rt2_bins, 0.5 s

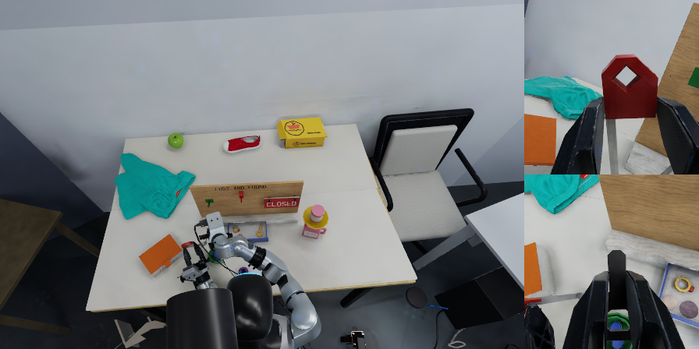R 350 147 165, 68 36 -64, 34 -93 -16, 12. L 297 227 133, 86 39 33, 27 -89 36, 36. Camera -82 -23 1177, 55 -2 -84, -5 -100 -1

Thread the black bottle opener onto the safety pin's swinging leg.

0 126 139 124 130 125 131 255 128 128 128 128 128 128 176
